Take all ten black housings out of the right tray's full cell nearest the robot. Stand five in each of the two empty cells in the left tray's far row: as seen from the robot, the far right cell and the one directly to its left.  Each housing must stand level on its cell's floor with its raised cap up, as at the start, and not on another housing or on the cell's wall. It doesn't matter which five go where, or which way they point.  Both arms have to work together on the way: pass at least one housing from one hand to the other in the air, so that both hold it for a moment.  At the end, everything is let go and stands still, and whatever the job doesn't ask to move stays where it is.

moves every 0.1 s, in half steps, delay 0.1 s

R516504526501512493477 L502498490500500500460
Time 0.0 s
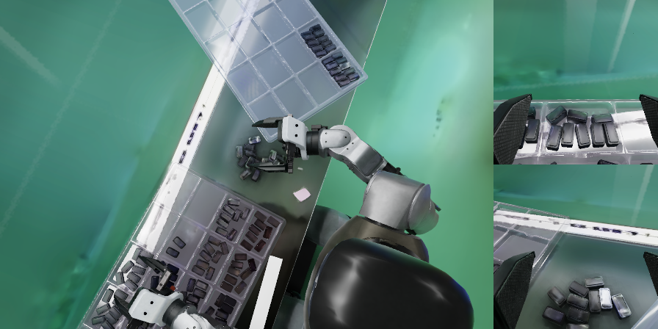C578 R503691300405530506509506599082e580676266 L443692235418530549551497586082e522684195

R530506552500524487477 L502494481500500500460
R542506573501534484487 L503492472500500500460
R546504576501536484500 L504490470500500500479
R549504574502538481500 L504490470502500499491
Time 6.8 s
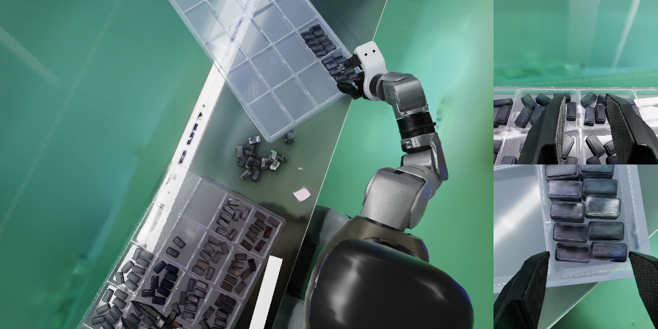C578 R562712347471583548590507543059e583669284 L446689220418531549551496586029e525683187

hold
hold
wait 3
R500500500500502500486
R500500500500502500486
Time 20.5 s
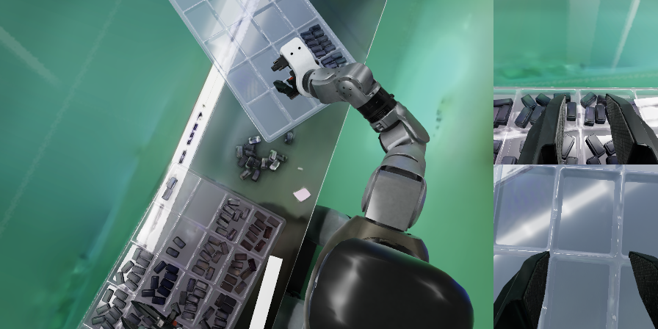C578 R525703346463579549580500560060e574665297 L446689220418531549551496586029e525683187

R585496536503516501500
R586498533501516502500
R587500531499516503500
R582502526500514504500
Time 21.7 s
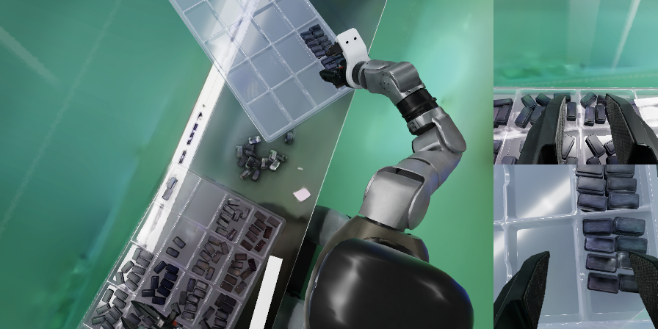C578 R551707353467580550588506548060e586659292 L446689220418531549551496586029e525683187

R535498510502508499500
R533496509502508499500
R534494511502506499500
R528494509
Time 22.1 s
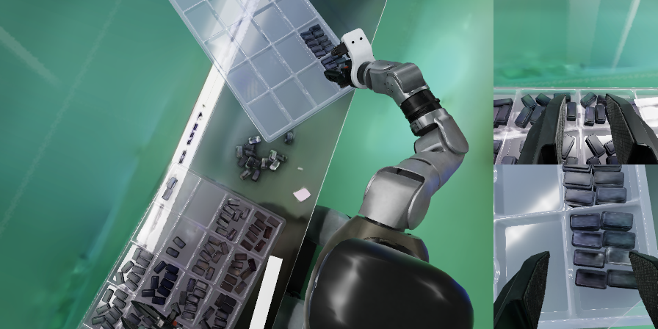C578 R555708353467580550588508546060e587659291 L446689220418531549550496586029e525683187

R524494509
R518490510
R518492510503504497500
R518492510
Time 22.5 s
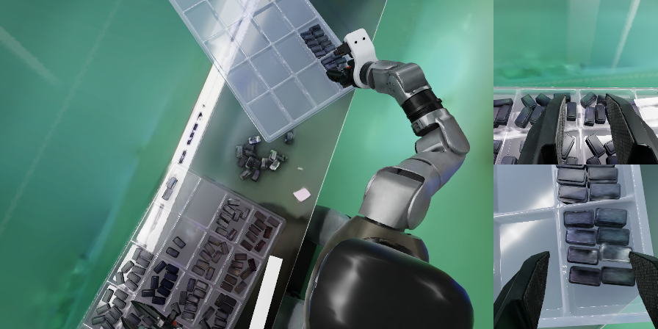C578 R555708354467580550589508546060e587659291 L446689220418531549550496586029e525683187

R518492510
R514492507
R508494503
R505496502
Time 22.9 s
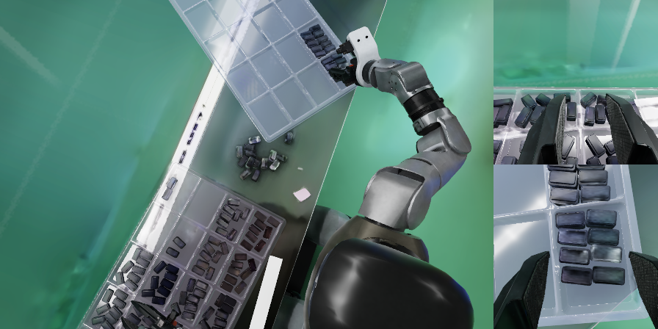C578 R557708354468580551589507544060e587658291 L446689220418531549550496586029e525683187

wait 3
R497508499
R497514499
R497520499
R500520496
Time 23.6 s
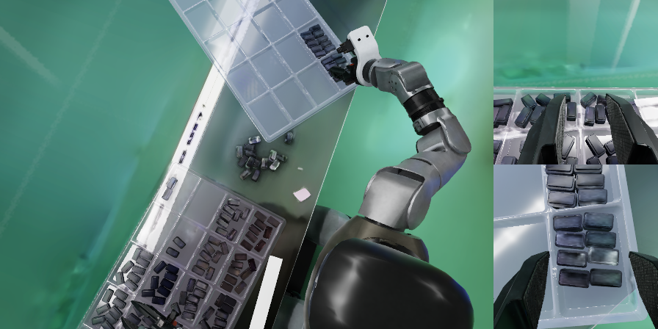C578 R557708355469579552589506544060e587658291 L446689220418531549550496586029e525683187

R498520496
R498520496
R498520496
R500514496
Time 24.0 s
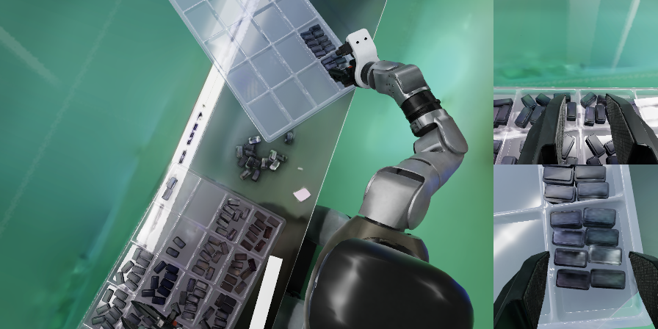C578 R557710355469579552590506544060e586659291 L446689220418531549550496586029e525683187

R498508496
R498506496
R498506496
R498506496
R499506498
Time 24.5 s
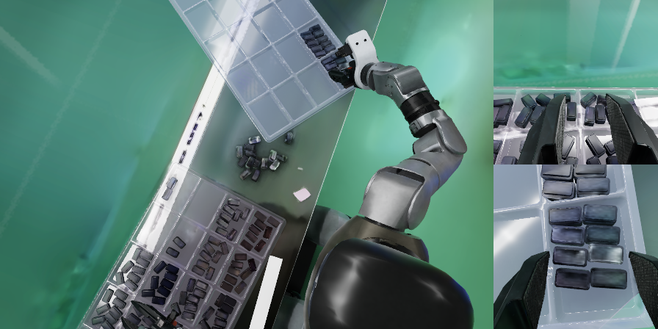C578 R557711355469580552590506544060e586660291 L446689220418531549550496586029e525683187

hold
hold
hold
hold
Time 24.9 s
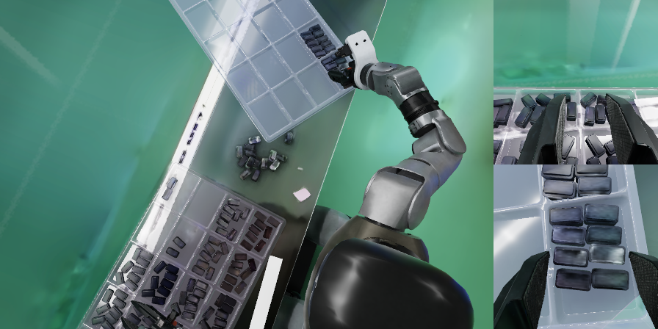C578 R557712355469579552589506544060e586660291 L446689220418531549550496586029e525683187

R501502497500500500486
R501502497500500500486
R501502497497500499492
R501502497497500499493
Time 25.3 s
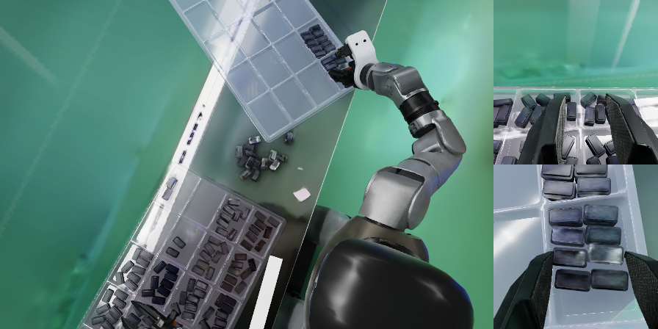C578 R557712355469579552589506544053e586660291 L446689220418531549550496586029e525683187

R501502497497500499493
R499500498498500501493
R499492498
R502482499
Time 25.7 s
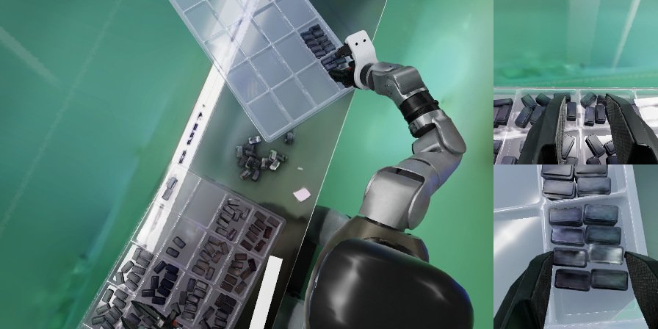C578 R557712355469580552589506544053e586660291 L446689220418531549550496586029e525683187

R497456499
R491428504
R460430503507494501490
R436448499510490502490
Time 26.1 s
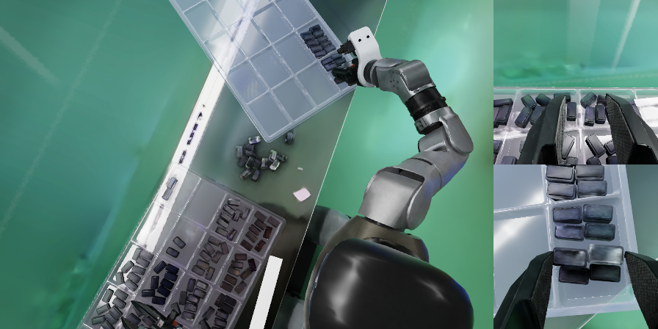C578 R557704354470581550589505545053e587658292 L446689220418531549550496586029e525683187

R419472495512488501504
R416482494512488501500
R416492490508488498490
R416496485508488498490
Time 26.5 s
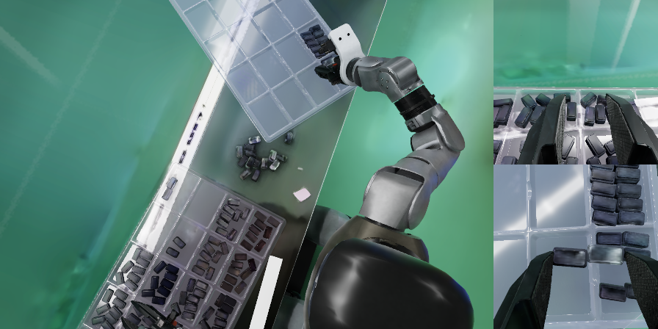C578 R545702352468579552586502551053e584659294 L446689220418531549550496586029e525683187

R417494483508488498504
R418494480507488501500
R419492476505488502490
R418492474503486503490
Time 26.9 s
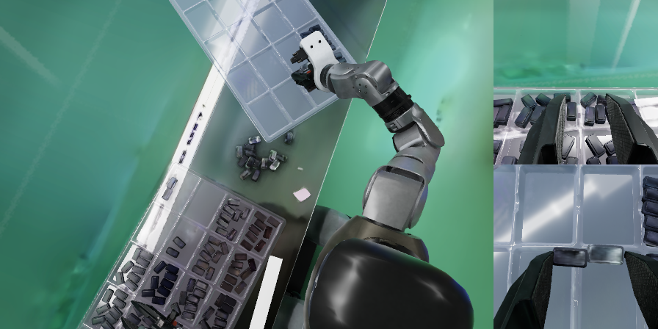C578 R531702349465578552582500557053e578663296 L446689220418531549550496586029e525683187

R417492472503486503504
R418492469503486503500
R420494464503488503490
R420492464503486503490
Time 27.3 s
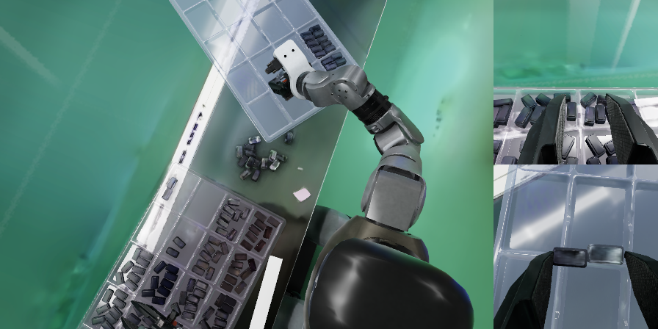C578 R518702344461578549578499563053e570667297 L446689220418531549550496586029e525683187

R421492461503486503504
R421490461504486505500
R421492457502488504490
R423490456502488504490
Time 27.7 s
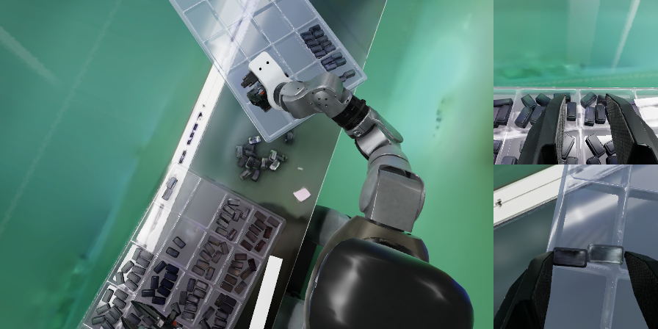C578 R505702337457577547573499568053e562670297 L446689220418531549550496586029e525683187

R425490451502486504504
R428494449501486502500
R428494447502486504490
R428492449502488504490
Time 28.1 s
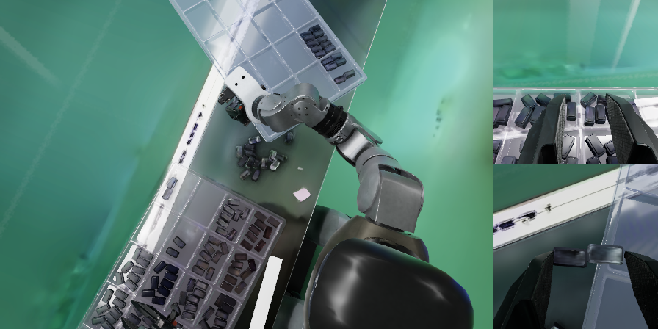C578 R492702327453577543567500575053e553673296 L446689220418531549550496586029e525683187

R430492448503488503504
R431490446503488503500
R435490444503488503500
R434490442503490503490
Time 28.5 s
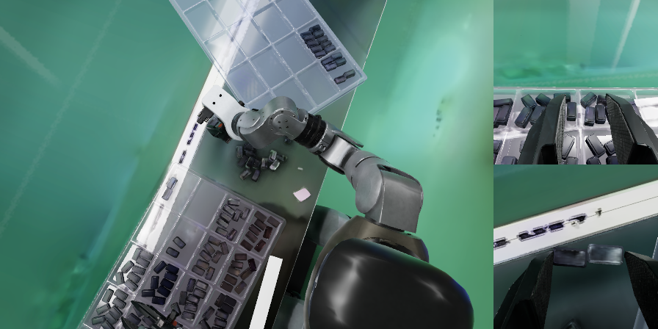C578 R481702317450578539561500579053e544674292 L446689220418531549550496586029e525683187

R437490439503490501490
R439490438503490501504
R440490437503488503500
R440488437502488504500
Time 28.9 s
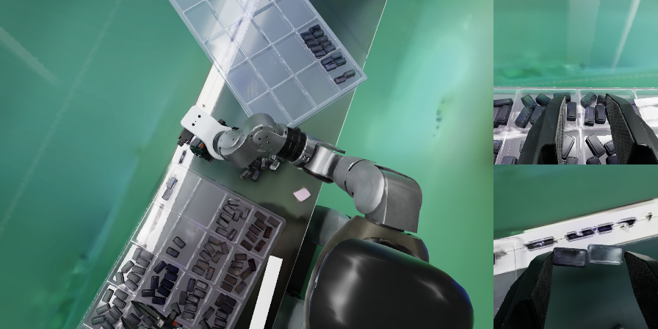C578 R473703308449578535557500583053e538674289 L446689220418531549550496586029e525683187

R441488434502488504490
R442488432502490504504
R445492428503490503500
R447492427504488505490
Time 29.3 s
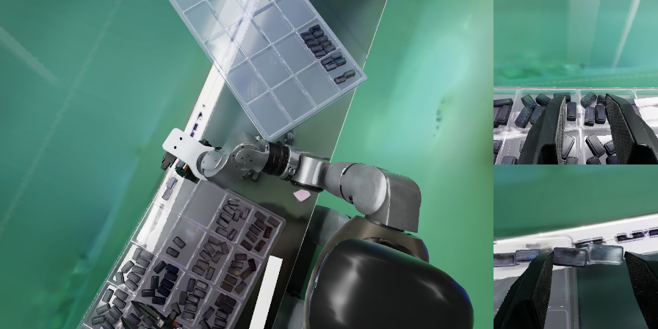C578 R465704296448579531551500586053e531674284 L446689220418531549550496586029e525683187

R450492428502488505490
R449492427498488505504
R452494423498488505500
R454496422498488505500
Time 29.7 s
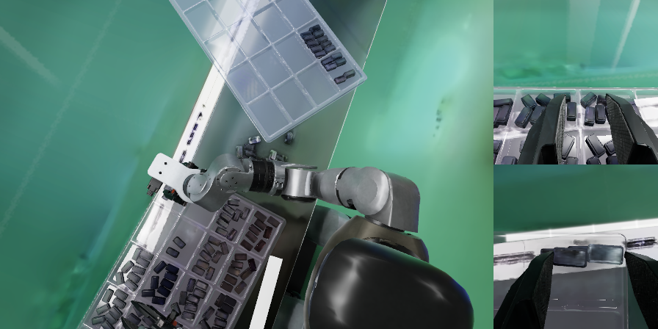C578 R459706284447580527546501589053e526673278 L446689220418531549550496586029e525683187

R467492447501492506500
R467490451499492507490
R467488451499492507504
R465488443499492507500
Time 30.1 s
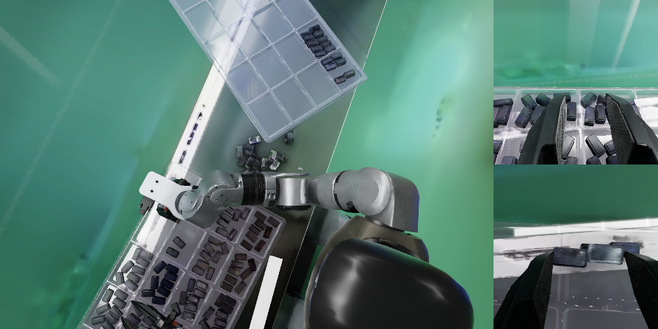C578 R455708275447582523543502590053e523671274 L446689220418531549550496586029e525683187

R472486462502494508500
R475484470502494508490
R475482470502494508490
R472480469502494508504
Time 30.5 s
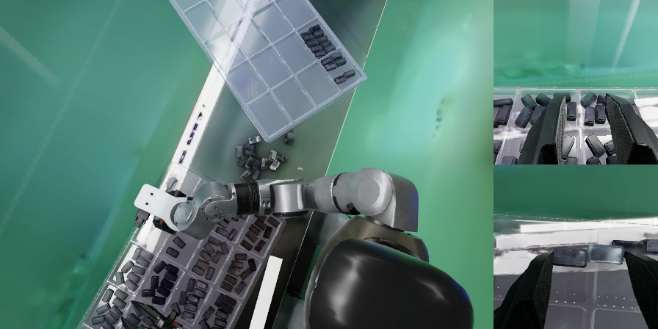C578 R453710269447582521541503591053e521670271 L446689220418531549550496586029e525683187

R475480470500494509500
R477480473500494509500
R477480473502494510500
R474480472502494510490
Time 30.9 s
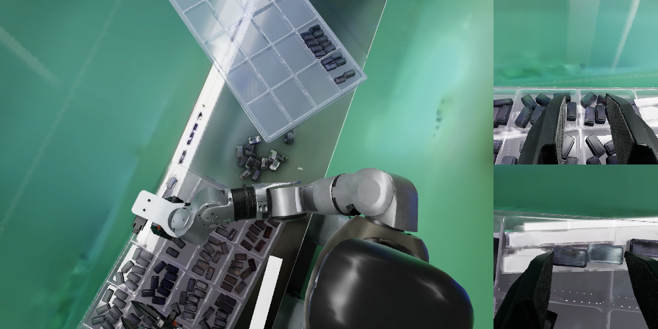C578 R452711266447583519539504592053e520669270 L446689220418531549550496586029e525683187

R475478474502494510504
R478478481502496508500
R480476485502496508500
R481476487502496510490
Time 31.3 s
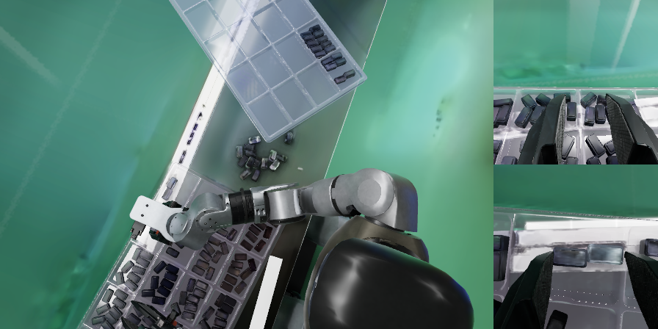C578 R451711264447583518539505592053e519668269 L446689220418531549550496586029e525683187

R481474487502496510490
R482474489502496510504
R482476489502496510500
R484478490502498508500
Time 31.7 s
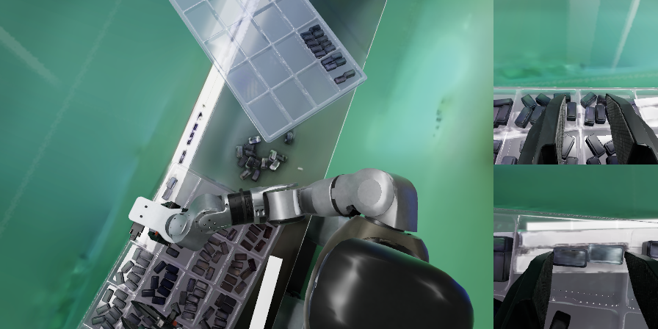C578 R451710263446582518538505592053e518668268 L446689220418531549550496586029e525683187

R489486494
R495492498501498502490
R498498501501500502504
hold
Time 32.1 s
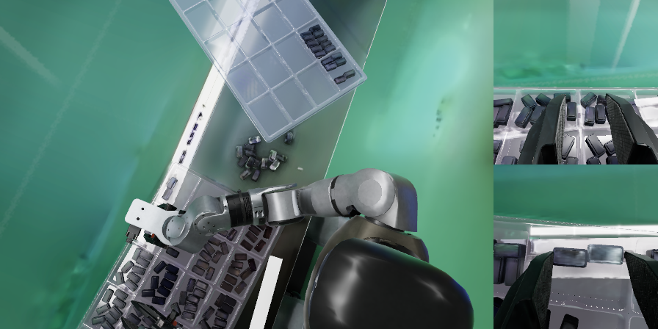C578 R449708262443580518537505593053e518668268 L446689220418531549550496586029e525683187

hold
R502502499499500498490
hold
R496510502499500498504
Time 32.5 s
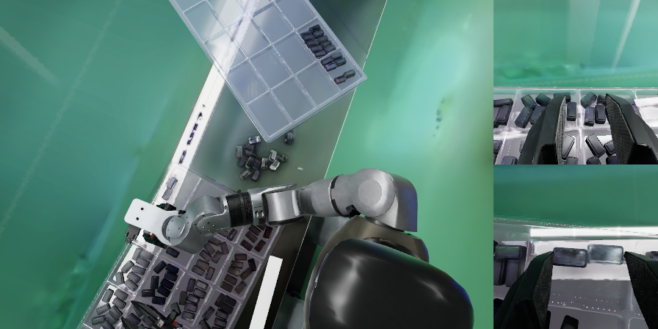C578 R449708262443580518537505593053e518667268 L446689220418531549550496586029e525683187

R493516503
R489516505
R493514503
R495516502
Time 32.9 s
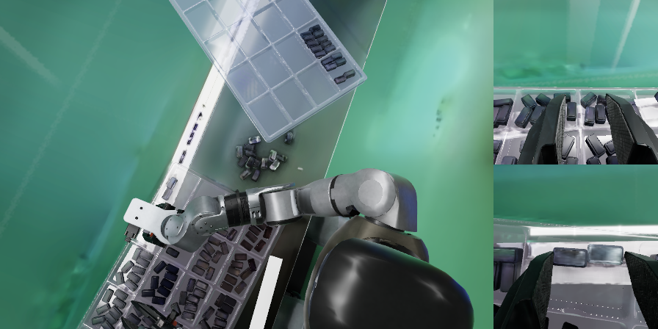C578 R447711263444581518537506593053e517666268 L446689220418531549550496586029e525683187

R498510501
R498510501501500502490
R496510502501500502504
R498512501
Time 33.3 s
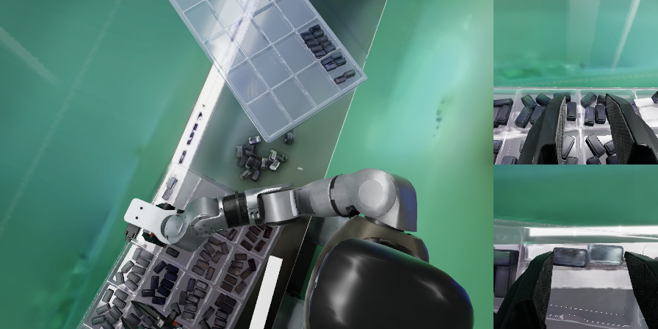C578 R447712263443580518537506593053e516666268 L446689220418531549550496586029e525683187

R501508502
R500502500502500499490
hold
R500500500502500499504
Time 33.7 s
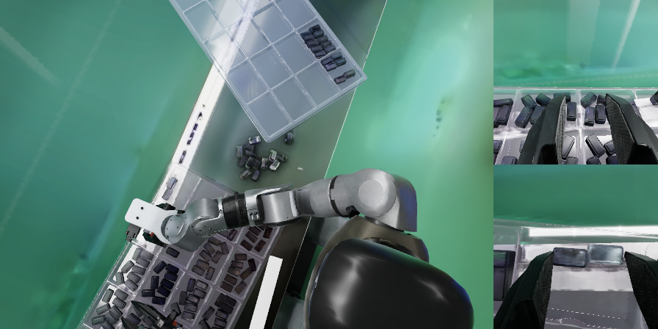C578 R447713263443580518537506593053e516666267 L446689220418531549550496586029e525683187

R500500500500500500514
R500500500500500500507
hold
hold
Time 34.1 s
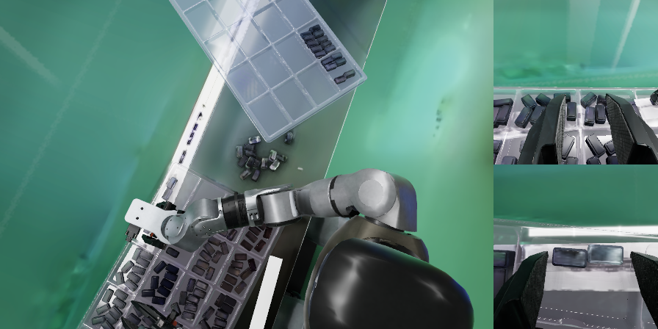C578 R447713263443580518537505593061e516666267 L446689220418531549550496586029e525683187

R500492500
R500482500
R500454500
R502434504
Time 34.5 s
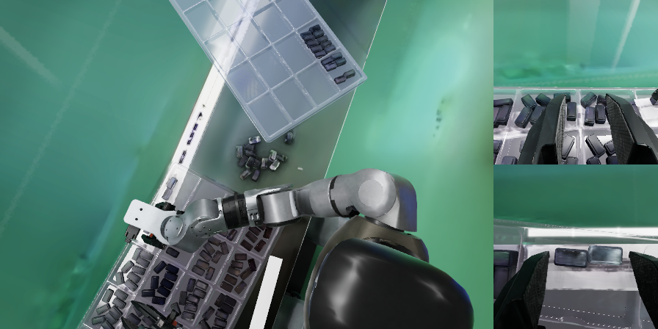C578 R447711263443580519536504593060e516666268 L446689220418531549550496586029e525683187

R512442527498504501500
R522460549500506500500
R527480565503508501500
R530490566503508501500
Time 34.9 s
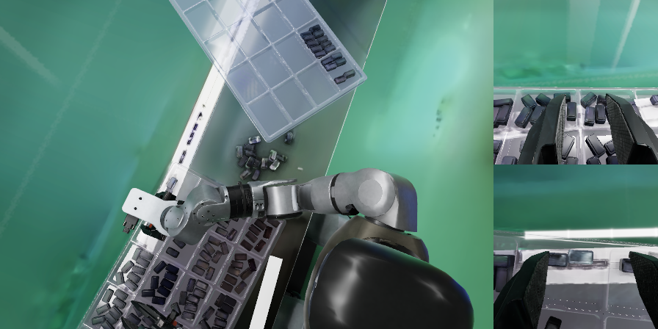C578 R449703269444580522539503592060e518667271 L446689220418531549550496586029e525683187

R532496569503510501500
R531494567501510502500
R533494568501510502500
R535496567501510502500
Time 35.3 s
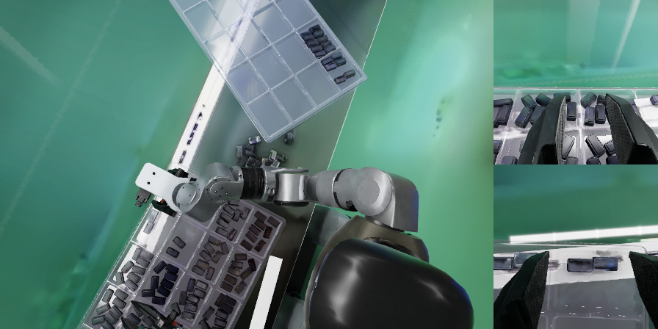C578 R455703282445579528545499589060e523671277 L446689220418531549550496586029e525683187

R538496568501510502500
R539496566499510503500
R541494567497512503500
R543494566497512503500
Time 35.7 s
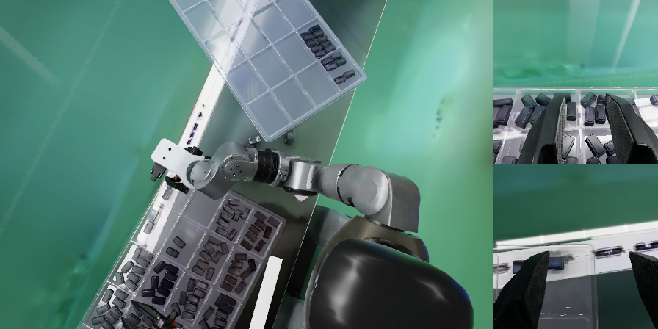C578 R462703295447578533550497586060e528673283 L446689220418531549550496586029e525683187

R544494563497512503500
R547494564497510503500
R548494562497510503500
R551494563497510503500e538504520
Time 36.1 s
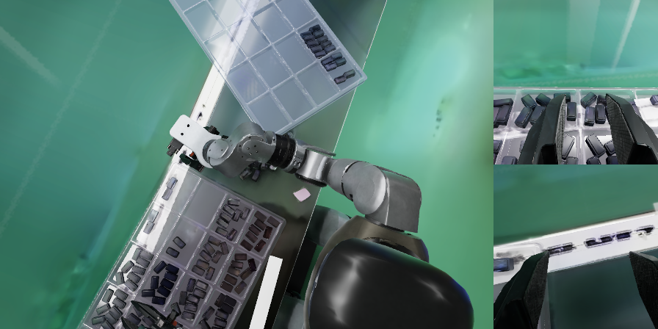C578 R470702307450578538556497582060e535674287 L446689220418531549550496586029e525683187

R552494560495512504500
R554494565497514503500
R559494567499514503500
R559494561499512503500
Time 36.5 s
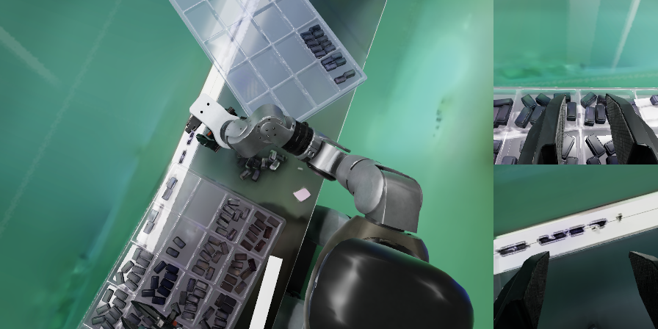C578 R480702317452578540562498578060e542674291 L446689220418531549550496586029e525683187

R561494556496512502500
R561494556497514503500
R564494554497514503500
R564494554499514503500
